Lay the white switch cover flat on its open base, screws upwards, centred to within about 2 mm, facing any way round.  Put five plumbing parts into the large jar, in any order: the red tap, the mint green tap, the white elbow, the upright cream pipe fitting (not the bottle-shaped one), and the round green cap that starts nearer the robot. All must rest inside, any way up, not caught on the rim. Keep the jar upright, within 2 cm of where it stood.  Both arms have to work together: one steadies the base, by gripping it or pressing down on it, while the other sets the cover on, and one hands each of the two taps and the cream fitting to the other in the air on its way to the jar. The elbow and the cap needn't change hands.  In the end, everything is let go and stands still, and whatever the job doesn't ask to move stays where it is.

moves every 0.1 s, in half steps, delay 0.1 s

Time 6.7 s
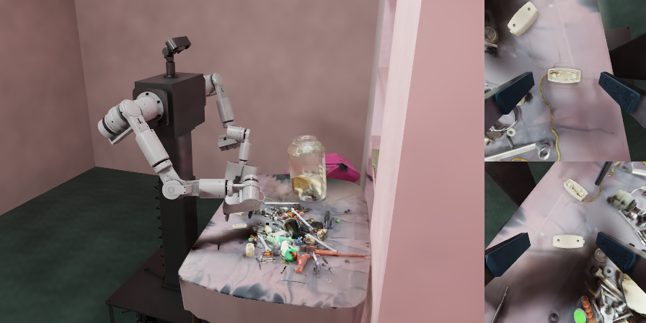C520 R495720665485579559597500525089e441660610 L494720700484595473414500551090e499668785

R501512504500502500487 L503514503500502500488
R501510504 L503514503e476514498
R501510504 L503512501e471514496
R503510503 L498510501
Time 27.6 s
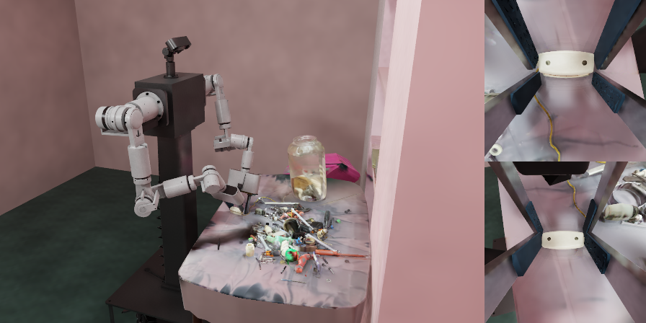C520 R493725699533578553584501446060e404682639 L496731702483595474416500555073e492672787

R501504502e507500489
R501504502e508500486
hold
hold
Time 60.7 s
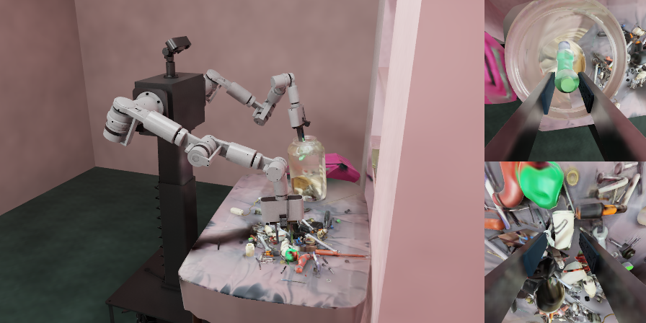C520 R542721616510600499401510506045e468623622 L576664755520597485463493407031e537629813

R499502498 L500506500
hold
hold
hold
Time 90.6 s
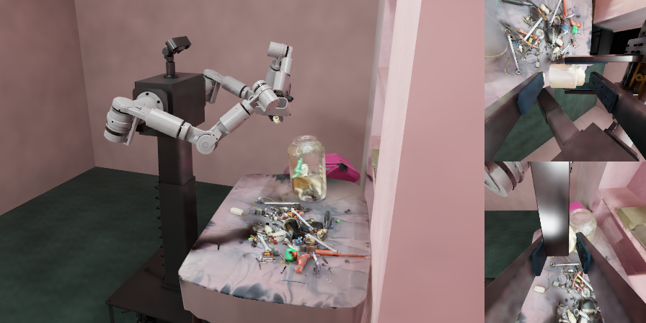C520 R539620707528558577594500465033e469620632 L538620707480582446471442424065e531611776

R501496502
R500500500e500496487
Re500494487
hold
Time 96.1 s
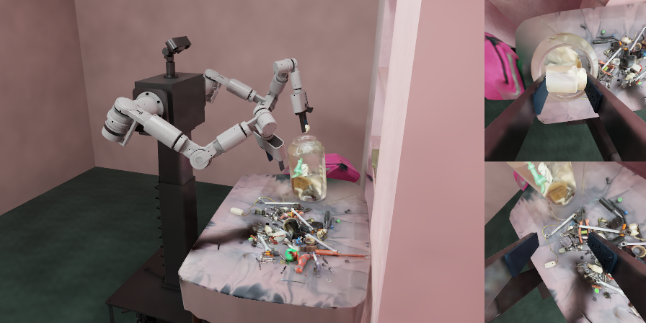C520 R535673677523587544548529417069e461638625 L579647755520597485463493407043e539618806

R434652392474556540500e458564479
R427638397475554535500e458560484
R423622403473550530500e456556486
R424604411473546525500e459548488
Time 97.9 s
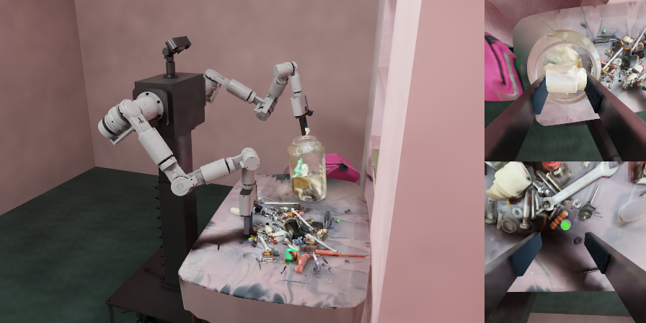C520 R506720639500600500478500402059e445659618 L579652754520597485463493407043e538621806

R501506497500490500500 L502528499
R499506498500492500500 L502520499
R499504498500492500493 L502518499
R501504497500490500493 L503522497
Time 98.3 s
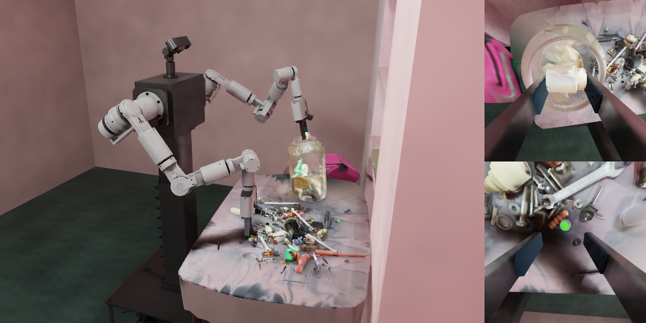C520 R506722639500600501485501401056e444659617 L579657754520597485463493407043e538625807

R502504499500492500492 L503522497
R500504500500494500494 L502520499
R499504498500492500500 L502518499
R501504497500492500500 L501516497
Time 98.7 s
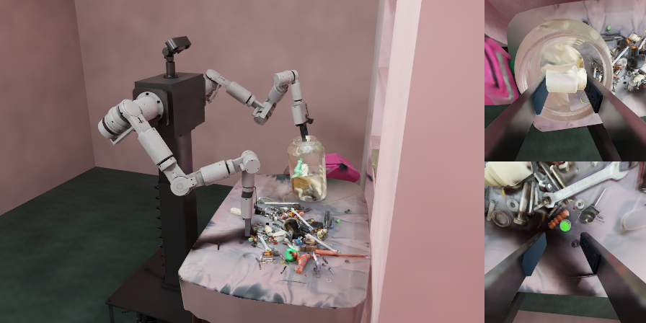C520 R506723639500600501490501400047e444659617 L580661753520597485463493407043e537628808

R500504500 L501514497
R500504500500496500500 L502514499
R499504498500494500500 L502512499
L500512500
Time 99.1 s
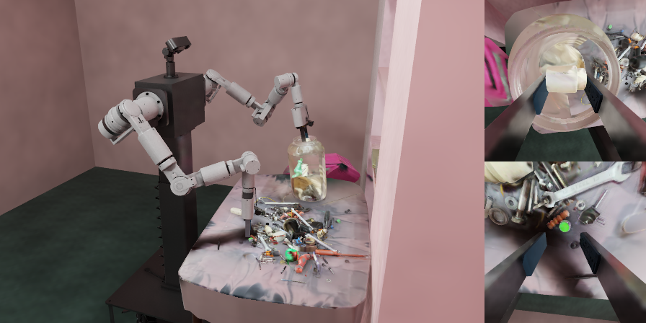C520 R506723638500600501494501400047e444659616 L580664753520597485463493407043e536629808

R500502500500496500500 L500510500
L501506497
R502504499500492500493 L499502498
R501506497500488500493
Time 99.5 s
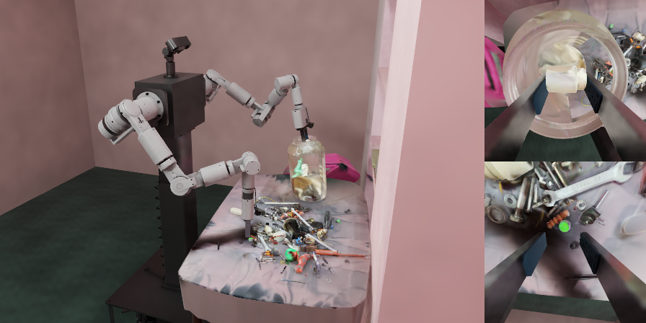C520 R506724638500600501497501400045e444659616 L581666753520597485463493407043e536630809

R501506497500488500491
R499506498500490500493
R499506498500492500500
R501506497500490500500
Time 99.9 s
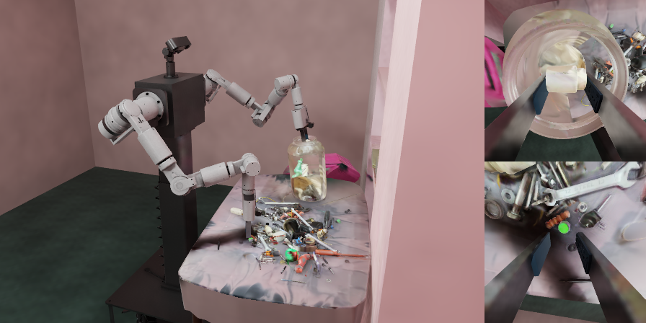C520 R506725638500600501505501400035e444659615 L581666753520597485463493407043e536630809

R501504497500492500500
R500504500500494500493
R500504500500492500493
R499504498500492500491
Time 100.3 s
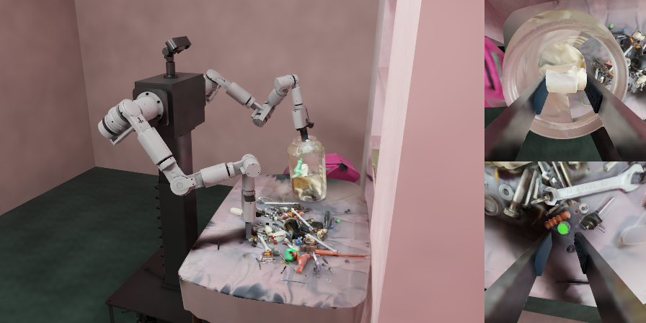C520 R506726638500600501509501400030e444659615 L581666753520597485463493407043e536630809

R499504498500492500493
R501506497500492500500
R501506497500492500500
R499504498500492500500
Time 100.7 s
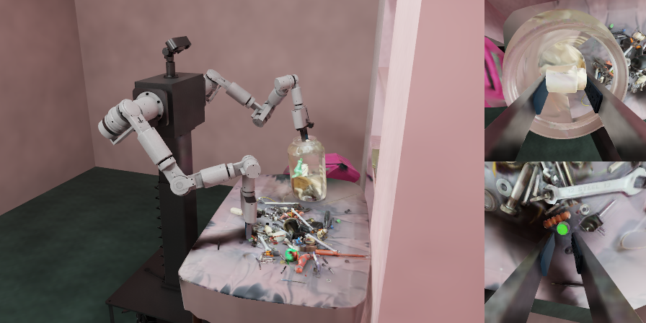C520 R506727637499600501515501401023e444659614 L581666753520597485463493407043e536630809

R499504498500492500500
R500504500500492500500
hold
hold
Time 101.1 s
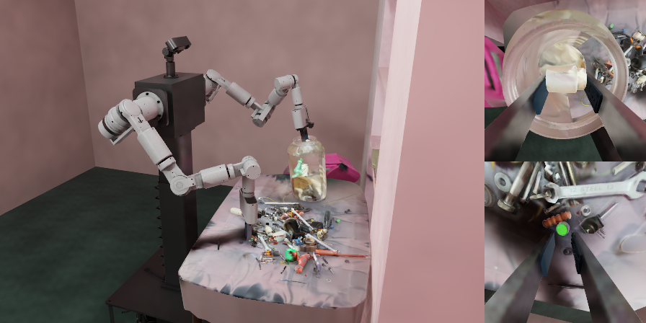C520 R506728637500600500519501402023e444659614 L581666753520597485463493407043e536630809

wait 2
R500504500 L504512499500500500507
R501510502 L506522498
R501510502 L506526498
R501510502 L505528496
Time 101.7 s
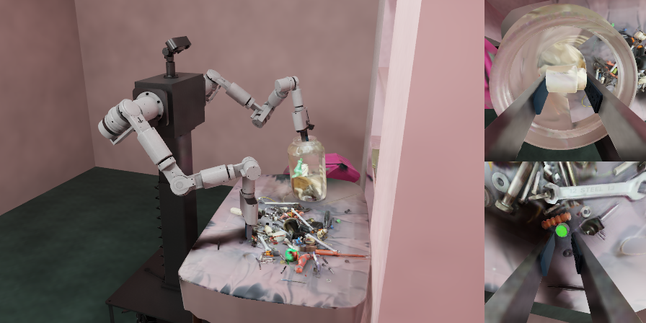C520 R506729637500600501520501402023e444659614 L581669752520597485463493407043e535632809

R501510502 L505528496
R501510504 L505526496
R501508504 L503520497
R500504500500500500495 L502508499500500500514
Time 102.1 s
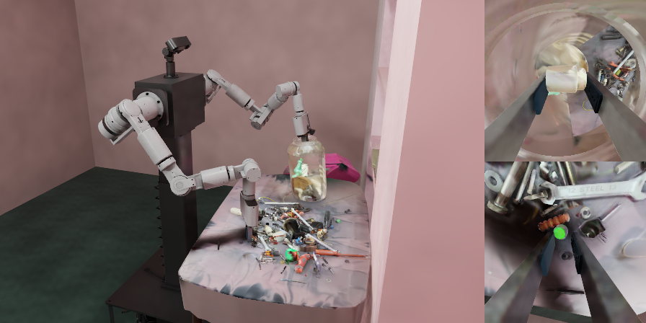C520 R507730637500600500520500402022e443659614 L582675751520597485463493407043e534634809

R500502500500500500495 L500500500500500500514
R496504501500500500493 L500500500500500500507
R498500501500500500493
R497502499500500500493
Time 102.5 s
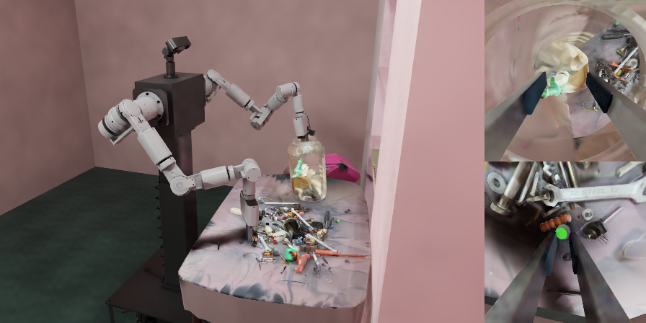C520 R507730637500600500520500402017e443659614 L582675751520597485463493407057e534635809

R500500500500500500495
R500500500500500500495
R500496500500500500507 L498488501
R499490498 L496476501
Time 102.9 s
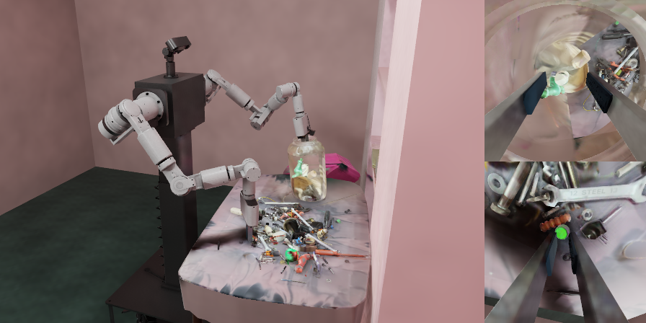C520 R507730637501600500520500402016e443659614 L582675751520597485463493407057e534634809

R500488500 L494472502
R500488500500500500507 L496472501
R501488497 L496472501
R501490497500500500507 L496472501
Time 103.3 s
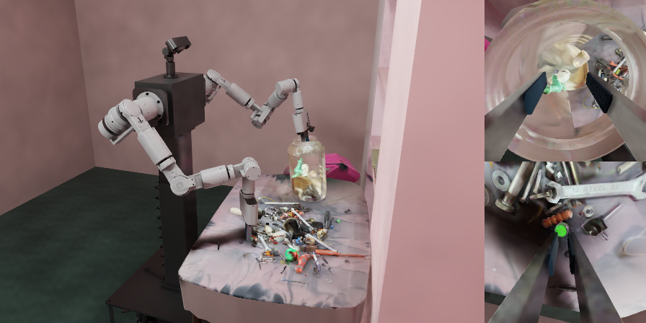C520 R506729637499600501520501402013e444659614 L582670753521597486463494407057e535632809

R500492500 L496480501
R500492500500498500507 L496480501
R500490500 L496474501
R500488500500500500507 L496472501
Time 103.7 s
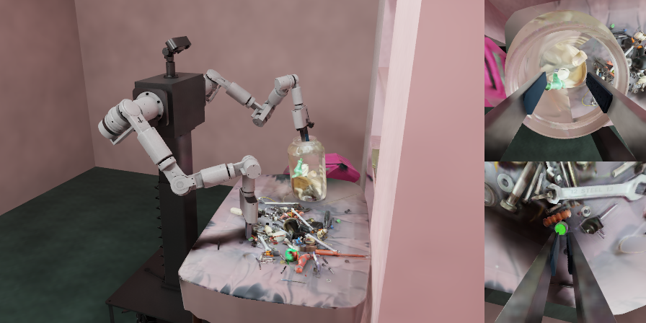C520 R506727637499600500520501402009e444658614 L581665753521597486463494407057e536630808

R500490500 L497474503
R500492500500500500507 L497476503
R500492500 L496478501
R500492500500500500507 L498482501
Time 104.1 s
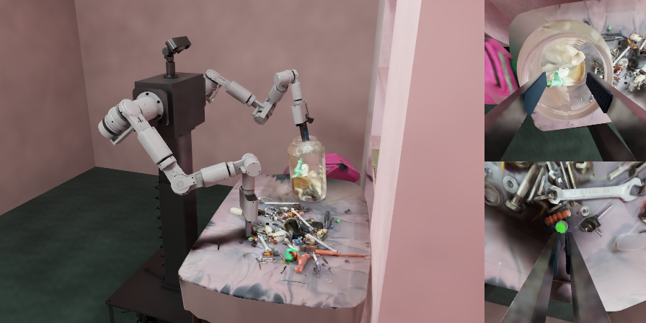C520 R506725637499600500521500402006e444658613 L580659754521597486464494407057e537627807

R500492500 L499484503500500500495
R500494500500500500507 L499484503500500500495
R500494500 L498484501500500500493
R500494500500500500507 L500486500498500501493
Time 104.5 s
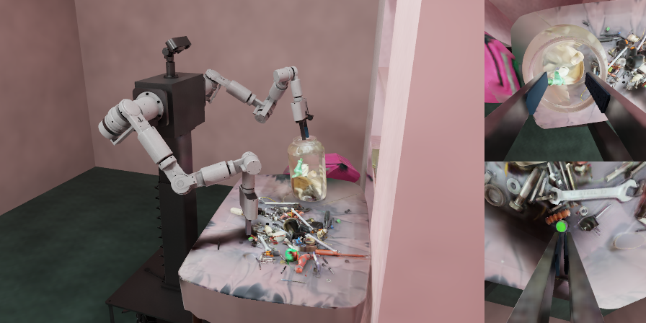C520 R506723637499600500520500402003e445657613 L580656754521597485463494407052e538624807

R500496500 L500488500498500501493
R500496500500500500507 L498490501500500500493
L498490501500500500493
R500496500500500500507 L500490500500500500493
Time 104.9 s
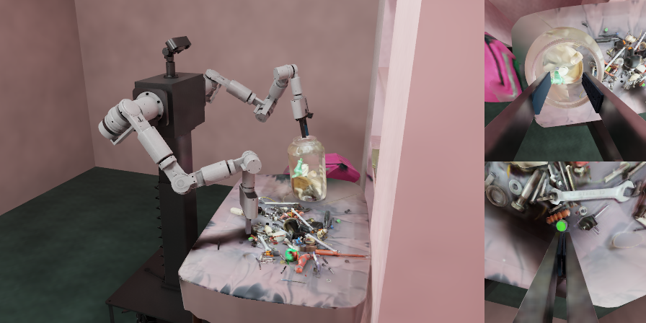C520 R506722637499600500520500402000e445657613 L579654754520597485463493407043e538623807

L500490500500500500493
R500498500 L501492502500500500493
R500498500 L501494502500500500493
R501498502 L500494500499500498493
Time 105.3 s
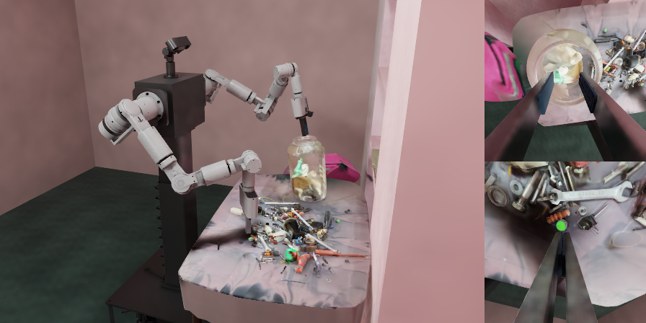C520 R506722637499600500520500402000e445657613 L579652754520597485463493407034e538622806

R501498502 L499494498499500498495
R500498500 L500494500
R500498500 L498496501
R500498500 L500496500
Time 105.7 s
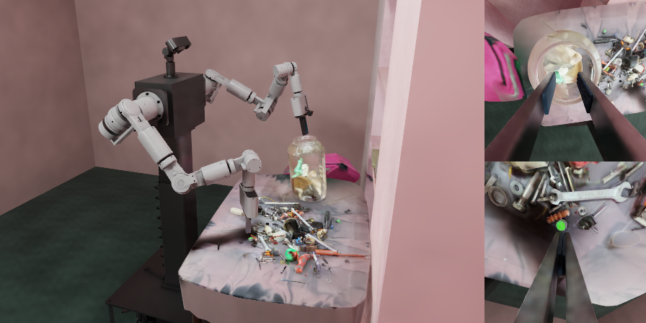C520 R506721637499600500520500402000e445657613 L579651754521597485463493407030e539621807

R500498500 L500494500
R500498500 L500494500e505488507
R500496500 L500494500e503488507
L501494502
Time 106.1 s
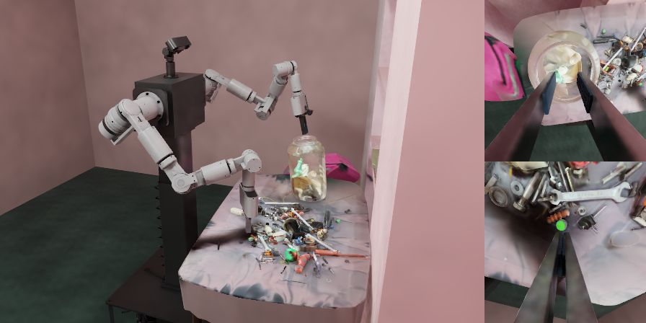C520 R506721637499600500520500402000e445657613 L579650754521597485463493407030e539620807

R500498500 L500494500
R500498500 L498496501
hold
hold
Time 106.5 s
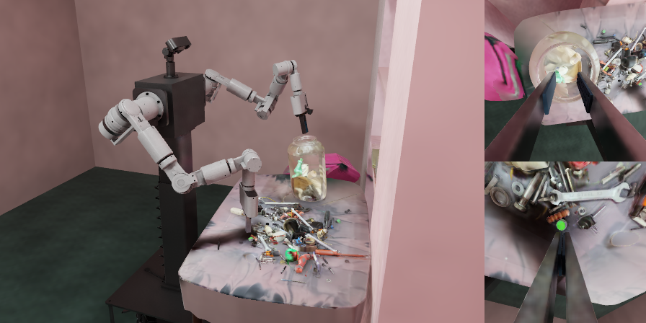C520 R506721637499600500520500402000e445656613 L579649754521597485463493407030e539619807

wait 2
R500506500500496500514
R500512500500494500514
R499512503500494500507
R499512503500494500500
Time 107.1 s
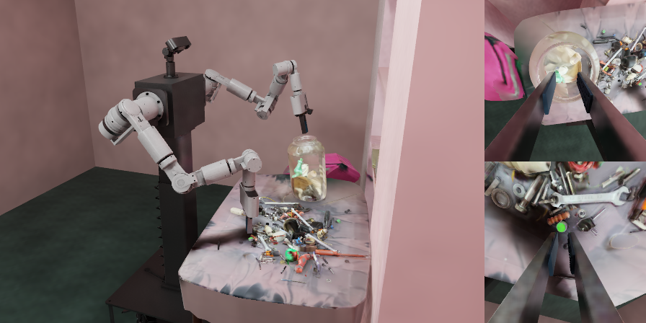C520 R507721637500600500523500403013e445657613 L579649754521597485463493407030e539619807

R501510502
R500508500500496500500
R500508500
R501506502500498500500
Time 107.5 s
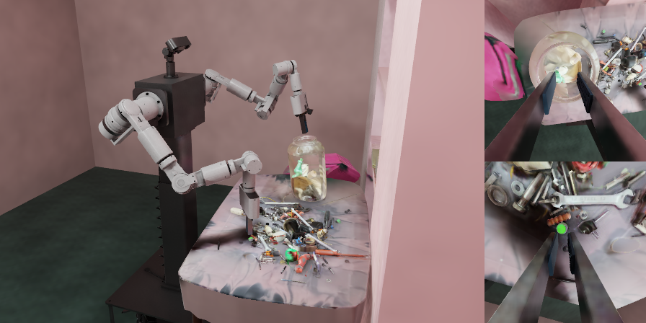C520 R507723637500600500525500403013e445657613 L579649754521597485463493407030e539619807

R501506502500496500514
R500506500500496500514
R500506500500496500505
R501506502
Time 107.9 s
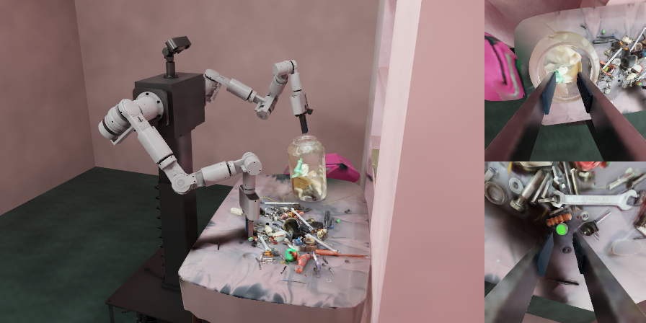C520 R507724638500600500528500404027e445657613 L579649754521597485463493407030e539619807

R501506502
R500504500500498500500
R500504500500496500500
R501504502
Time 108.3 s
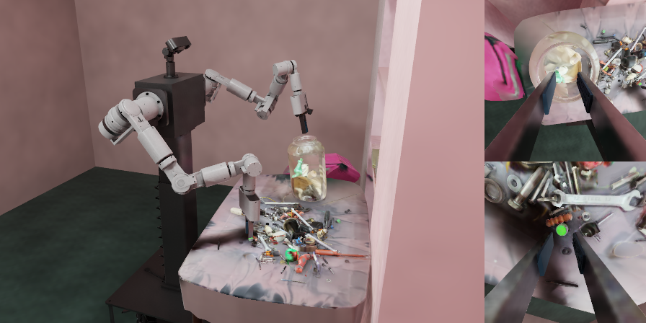C520 R507725638500600500529500404027e445657613 L579649754521597485463493407030e539619807

R501504502500498500500
R501504502500496500500
R501504502
R500506500
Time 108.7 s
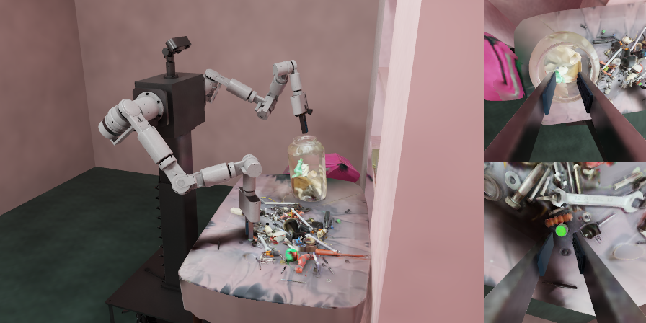C520 R507726637500600500531500405027e445657613 L579649754521597485463493407030e539619807

R500506500500498500500
hold
hold
hold
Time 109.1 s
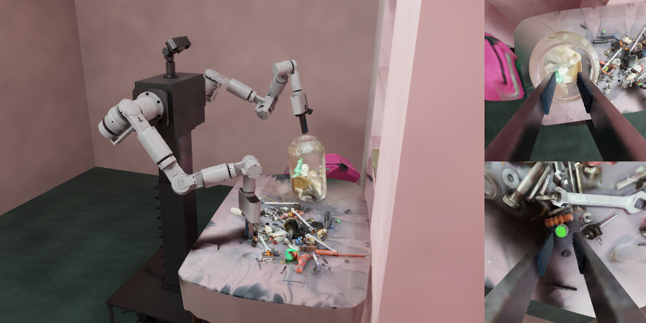C520 R507727637500600500532500405027e445657613 L579649754521597485463493407030e539619807

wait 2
R500504500
R500506500
R500506500
R500504500
R498504501
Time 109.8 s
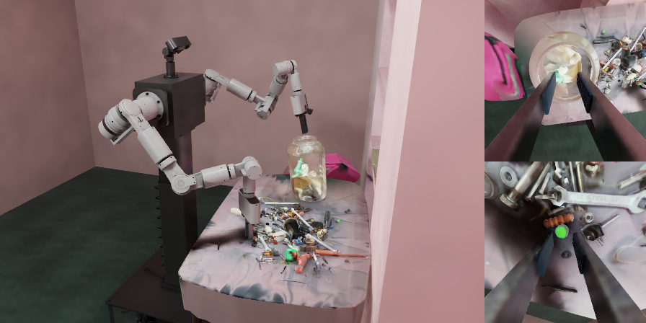C520 R507728638500600501532500405027e444658613 L579649754521597485463493407030e539619807

R499504503
R500506500
R500506500
R500504500
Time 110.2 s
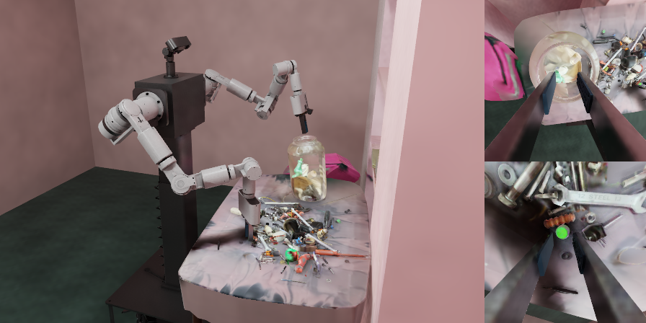C520 R507729638500600501532501405027e444658613 L579649754521597485463493407030e539619807

R500504500
R499504503
R498504501
R500504500
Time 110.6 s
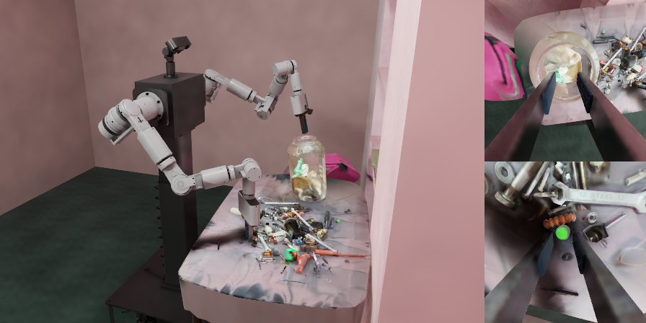C520 R507730638500600501532501405027e444658613 L579649754521597485463493407030e539619807

hold
hold
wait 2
R500500500498498501495
R500500500498498501495
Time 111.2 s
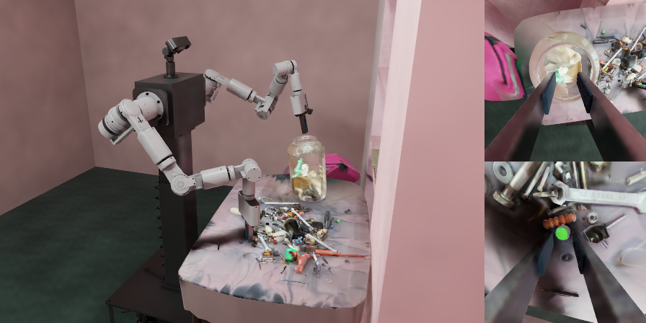C520 R507731638500600500532500405026e444658613 L579649754521597485463493407030e539619807

R500500500500500500493
R500500500500500500493
R500500500500500500493
R500500500500500500493
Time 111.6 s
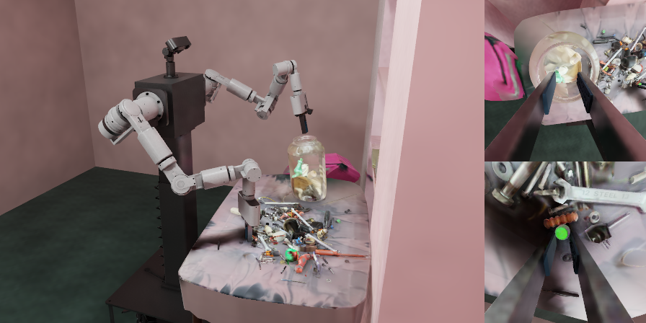C520 R506731638499600500533500406018e444658614 L579649754521597485463493407030e539619807

R500500500500500500495
R500500500500500500495
R500500500500500500507
hold
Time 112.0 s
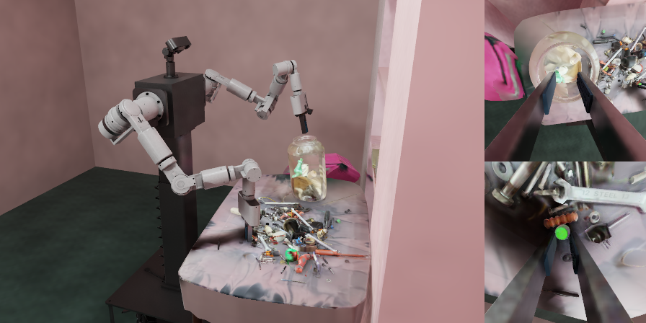C520 R506731638499600500533500406018e444658614 L579649754521597485463493407030e539619807

hold
hold
R500488500
R500476500
R499474498
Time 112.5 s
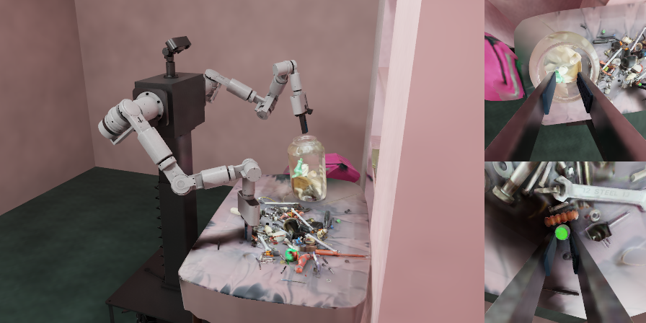C520 R506730638499600500533500406018e444658614 L579649754521597485463493407030e539619807

R501474497
R502472499
R502472499
R502472499
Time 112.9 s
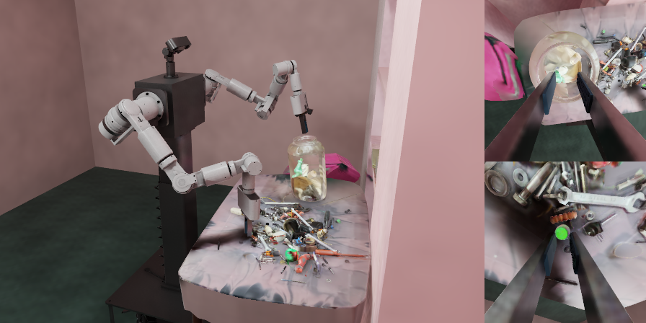C520 R506724639499600500534500406018e445657613 L579649754521597485463493407030e539619807

R502478499
R502490499
hold
hold
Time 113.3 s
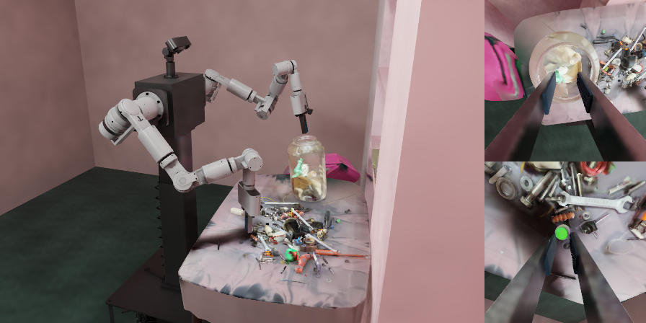C520 R506720638499600500534500406018e447655613 L579649754521597485463493407030e539619807

hold
R512486515506494498500e505496502
R544448560519482489500e519484512
R579396613536468476500e536468523
R600342653549454465500e548452531
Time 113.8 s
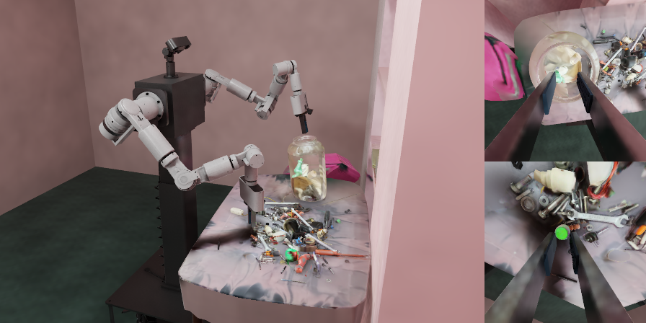C520 R513713647504599510543508410018e449652614 L579649754521597485463493407030e539619807

R604290675555444454500e553440540
R585256675556440445500e552434542
R559240662553444442500e546434543
R531256634545452444500e538438539
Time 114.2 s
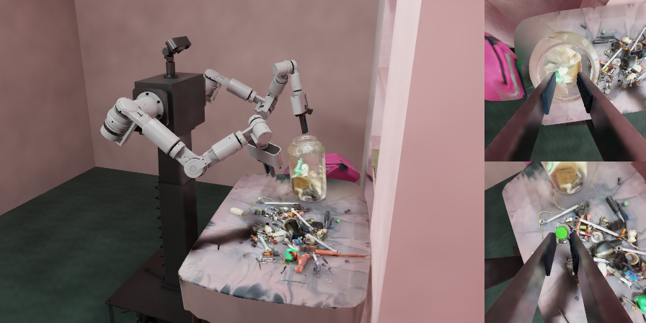C520 R532666683524580555580515442018e460641622 L579649754521597485463493407030e539619807

R510304595534462455500e526450531
R500380556520478473500e516468520
R499454520507492491500e505488509
R501492502
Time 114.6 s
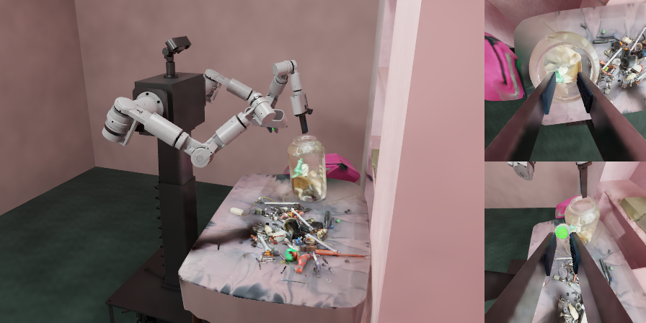C520 R535630701528558577594500465018e465631628 L579649754521597485463493407030e539619807

hold
hold
hold
L488490474493500505500e499496485
L451466409476500515500e494490449
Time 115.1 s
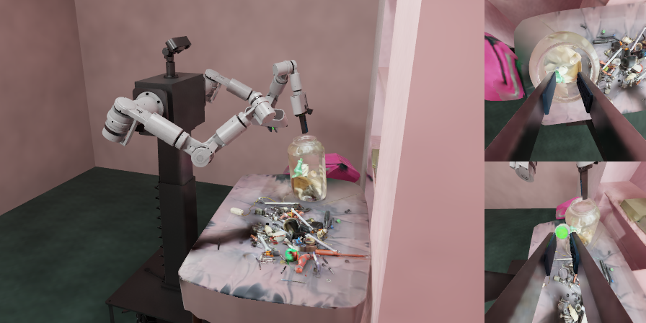C520 R535630701528558577594500465018e465631628 L578648753519597483464491407030e538618803

L403434344459502528500e485484409
L362406315455508538500e474476386
L341392322457512544500e464470381
L349400360466514541500e460472400
